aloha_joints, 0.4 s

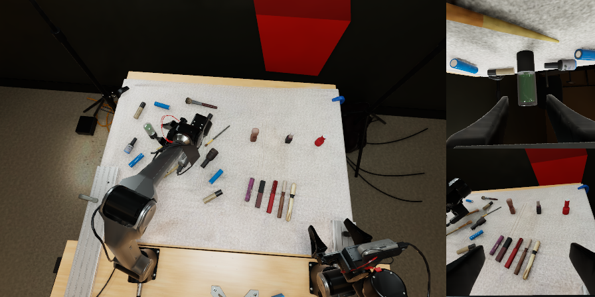R joints 16 -1 -30 60 -3 -7, 135 -233 231, 86 29 -42, 25 -96 -16, 100. L joints -20 112 -74 50 -60 86, 428 290 84, 34 80 -50, -92 39 0, 45. Camera 80 47 904, 35 2 -94, 8 -100 1
[-0.345, 1.960, -1.300, 0.874, -1.048, 1.509, 0.45, 0.286, -0.025, -0.519, 1.049, -0.051, -0.119, 1.00]

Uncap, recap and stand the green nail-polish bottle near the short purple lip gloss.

[-0.337, 1.947, -1.311, 0.893, -1.063, 1.512, 0.45, 0.286, -0.025, -0.519, 1.049, -0.051, -0.119, 1.00]
